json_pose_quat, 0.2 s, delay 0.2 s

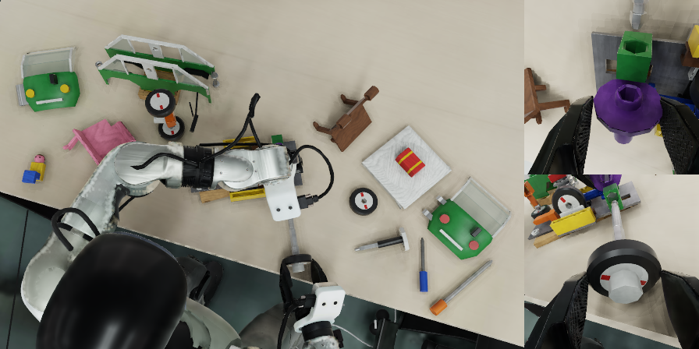R 183 -143 33, 80 54 -26, 44 -83 -35, 51. L 335 -55 59, 32 -4 -95, -49 85 -20, 45. Camera 55 -128 928, 28 11 -95, 36 -93 0
{"right": {"position": [0.183, -0.143, 0.033], "rotation": [0.280, -0.788, -0.087, -0.541], "gripper": 0.051}, "left": {"position": [0.335, -0.055, 0.059], "rotation": [0.151, -0.268, 0.949, -0.065], "gripper": 0.045}}

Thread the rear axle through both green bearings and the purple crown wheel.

{"right": {"rotation": [0.280, -0.788, -0.088, -0.541], "gripper": 0.011}, "left": {"position": [0.336, -0.055, 0.057], "rotation": [0.156, -0.265, 0.949, -0.064], "gripper": 0.000}}
